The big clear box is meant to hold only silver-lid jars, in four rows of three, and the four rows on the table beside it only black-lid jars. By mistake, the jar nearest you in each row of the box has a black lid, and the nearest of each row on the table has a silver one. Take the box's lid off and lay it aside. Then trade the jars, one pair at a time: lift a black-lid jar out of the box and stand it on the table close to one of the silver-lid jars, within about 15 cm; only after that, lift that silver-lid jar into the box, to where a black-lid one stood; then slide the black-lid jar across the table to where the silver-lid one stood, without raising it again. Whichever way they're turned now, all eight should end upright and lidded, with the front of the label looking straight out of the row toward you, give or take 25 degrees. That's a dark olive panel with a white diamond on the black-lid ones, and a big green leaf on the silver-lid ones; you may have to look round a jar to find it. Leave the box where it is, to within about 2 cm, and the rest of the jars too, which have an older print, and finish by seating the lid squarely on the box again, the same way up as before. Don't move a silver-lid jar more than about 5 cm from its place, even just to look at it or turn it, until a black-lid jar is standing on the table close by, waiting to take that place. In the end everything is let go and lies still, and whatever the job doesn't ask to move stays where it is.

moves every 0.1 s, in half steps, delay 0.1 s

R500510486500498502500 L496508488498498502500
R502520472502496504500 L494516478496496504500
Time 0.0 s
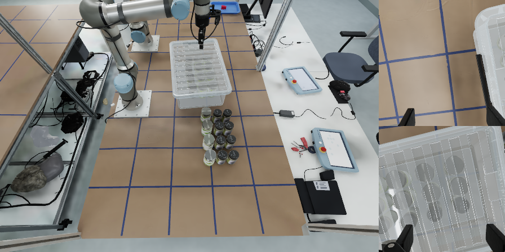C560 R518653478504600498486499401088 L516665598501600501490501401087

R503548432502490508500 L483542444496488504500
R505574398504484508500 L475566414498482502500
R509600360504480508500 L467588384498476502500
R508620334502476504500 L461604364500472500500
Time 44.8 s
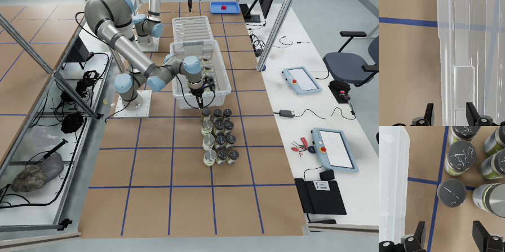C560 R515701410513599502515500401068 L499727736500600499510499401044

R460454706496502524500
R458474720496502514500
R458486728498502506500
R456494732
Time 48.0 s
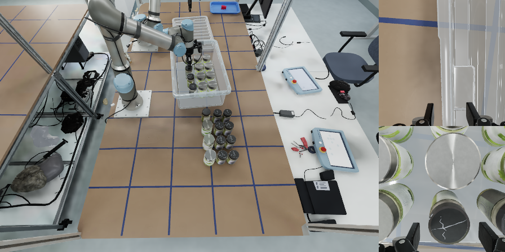C560 R497720511500600500512500401074 L499727736500600499510499401044

R498554498
R500532500
R500516500500500500460
R500506500500500500460
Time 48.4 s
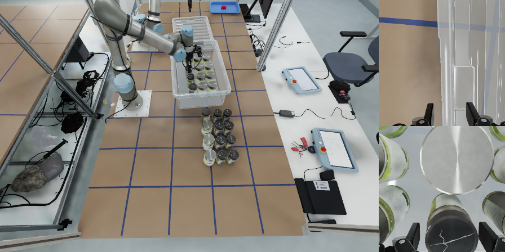C560 R497728511500600500512500401074 L499727736500600499510499401044

R500502500500500500460
R500498500
R500482500500500500460
R500466500500500500460
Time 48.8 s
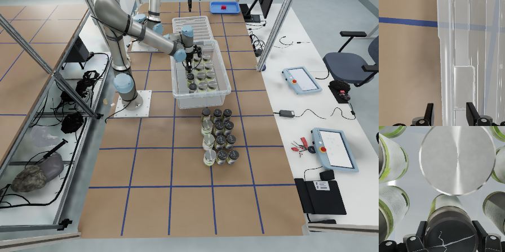C560 R497728511500600500512500401058 L499727736500600499510499401044

R500436500500500500460
R504406500500500498460
R504408500
R502416500
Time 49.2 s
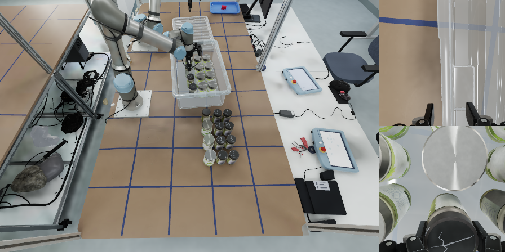C560 R497723511500600500512500401058 L499727736500600499510499401044

R502440500
R502460502
R502476502
R502486502
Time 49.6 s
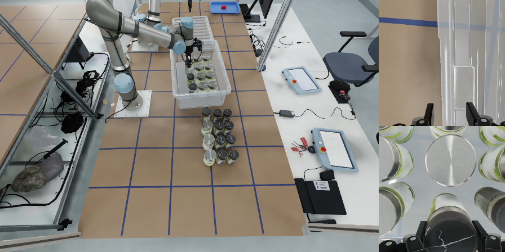C560 R497715511500600500512500401058 L499727736500600499510499401044

R502490500
R502492500
R502494500
R500496500
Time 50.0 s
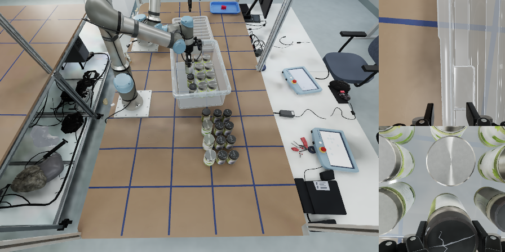C560 R497714511500600500512500401058 L499727736500600499510499401044

hold
hold
hold
hold
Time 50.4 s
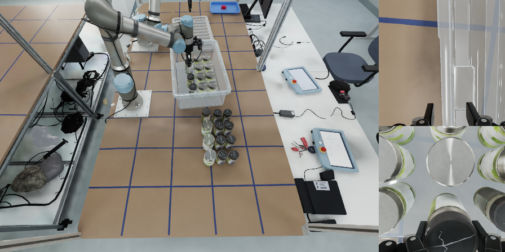C560 R497713511501600500512500401058 L499727736500600499510499401044

hold
R500488500
R500472500
R500430488500496502490
R502390478500492500490
R501360442500480500490
R503340412500470500490
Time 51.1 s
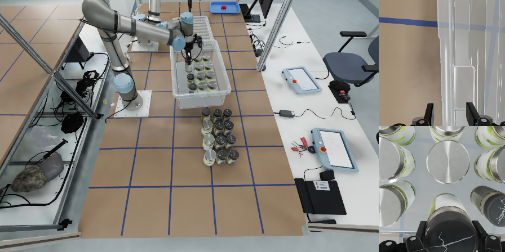C560 R497707509500600500514500401058 L499727736500600499510499401044

R503348370500456500490
R502362340500446500490
R502390314500438500490
R502412296500432500490
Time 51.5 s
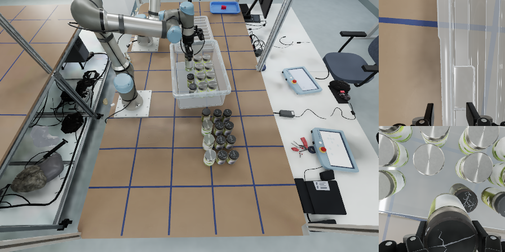C560 R498689495500600500530500405058 L499727736500600499510499401044

R502438286500428500490
R502456278500426500490
R502474274500424500490
R500486272500422502490
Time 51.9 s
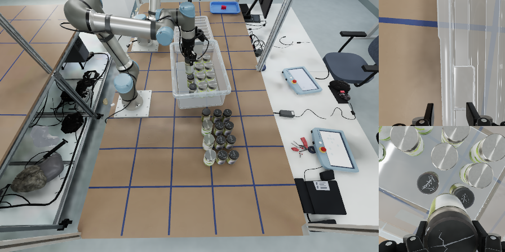C560 R498680470500600500556500417058 L499727736500600499510499401044

R500494272500422500490
R500498270500422500490
R500500270500422500490
R500500270500422500490
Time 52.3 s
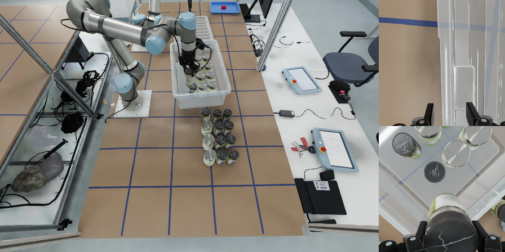C560 R499678442500600500580500440058 L499727736500600499510499401044

R500510270500422502490
R502520272500424502490
R502552282500428500490
R502580290500430500490
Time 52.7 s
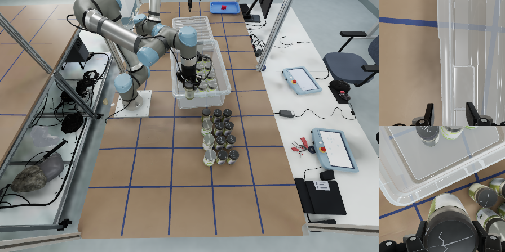C560 R499679415500600500595500469058 L499727736500600499510499401044

R502620318500440500490
R500654342500448500490
R499682378502460500490
R499700408502468500490
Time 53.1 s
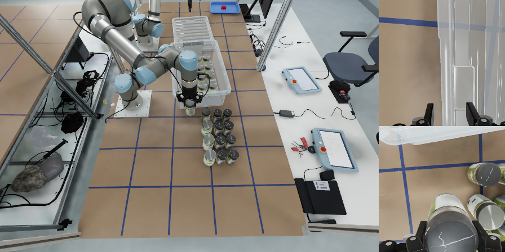C560 R500692392500600499600500495058 L499727736500600499510499401044

R497694438502478500490
R498684460500486500490
R498650478500492500490
R498622488
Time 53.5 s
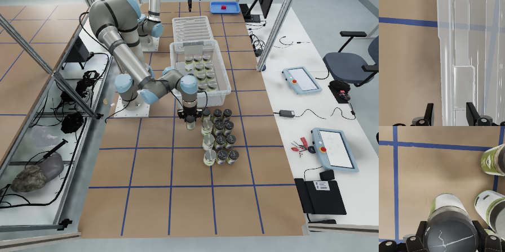C560 R500715383501600500600500506058 L499727736500600499510499401044

R498590496
R498568498
R498544500
R498528500
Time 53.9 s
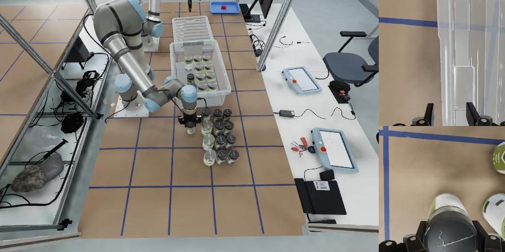C560 R500727382501600500600499507058 L499727736500600499510499401044

R498516500
R498510500
R498506500
R500504500
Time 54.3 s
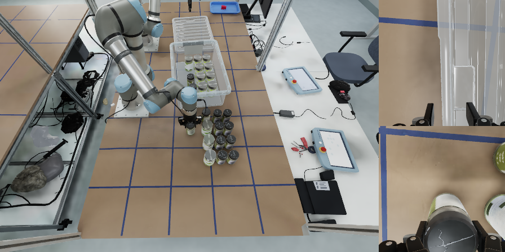C560 R500729382501600500600499507058 L499727736500600499510499401044

hold
hold
hold
hold
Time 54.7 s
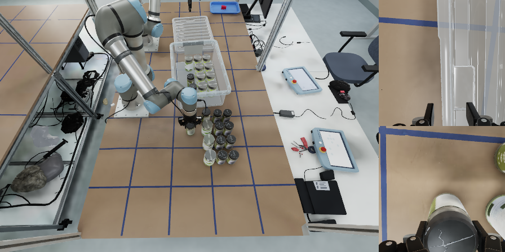C560 R500730382500600500600500507058 L499727736500600499510499401044

R500498500500500500517
R500498500500500500517
R500496500500500500517
R500496500500500500517
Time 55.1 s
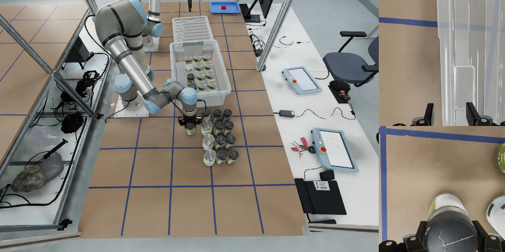C560 R500730382500600500600500507060 L499727736500600499510499401044

R502482500500500500512
R502466500
R508432500500494500506
R514404500500488500506
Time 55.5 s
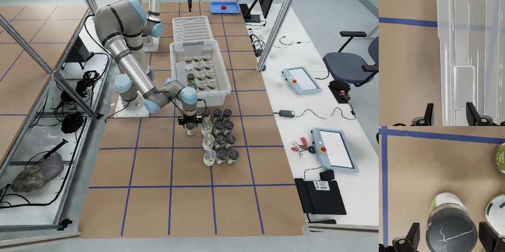C560 R500728382500600500600500507074 L499727736500600499510499401044

R536404502500468500506
R554414501500450500506
R588440501500422500500
R618464503500396500500
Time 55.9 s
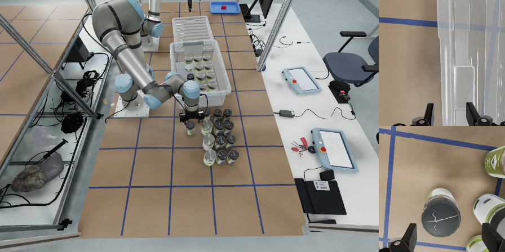C560 R504717382500600500598500518080 L499727736500600499510499401044

R626484503500390500500
R626494503500388500500
R604500503500410500500
R580502503500430500500
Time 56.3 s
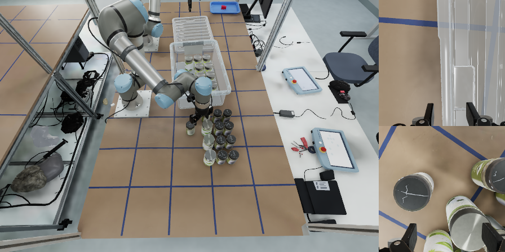C560 R518713382500600500582500558080 L499727736500600499510499401044

R552502501500454500500
R532504502500472500500
R516504502500486502500
R508504502500492502500
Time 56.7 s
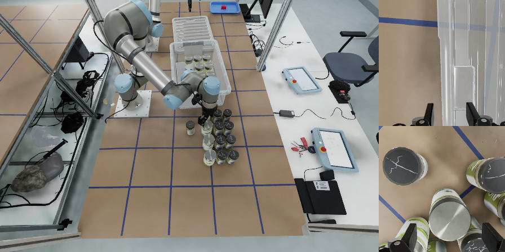C560 R525713382500600500566500575080 L499727736500600499510499401044

R504504502
hold
hold
hold
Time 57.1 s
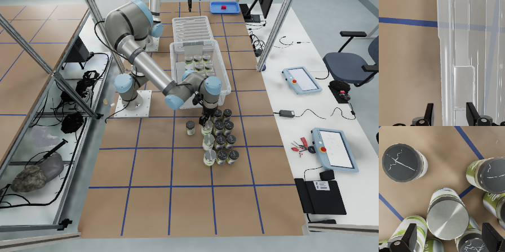C560 R526713382500600500564500577080 L499727736500600499510499401044

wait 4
R500510498
R502520498
R502548498
R502574498
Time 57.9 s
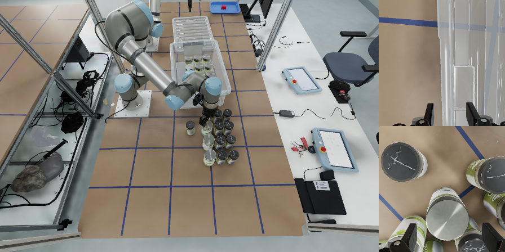C560 R526715382500600500564500577080 L499727736500600499510499401044

R500584498
R500584500
R498572500
R498558500
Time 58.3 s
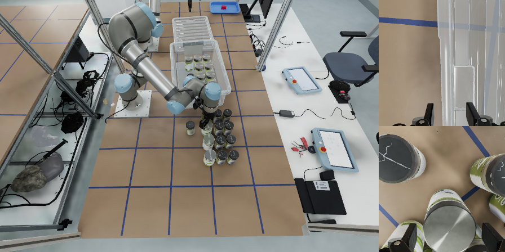C560 R527723382500600500564500577080 L499727736500600499510499401044

R498538500
R498524500
R500512500500500500460
R500506500500500500460
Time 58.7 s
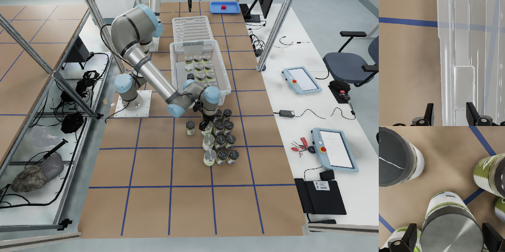C560 R527729382500600500564500577080 L499727736500600499510499401044

R500502500500500500460
hold
R498484500500500500460
R498468500500500500460
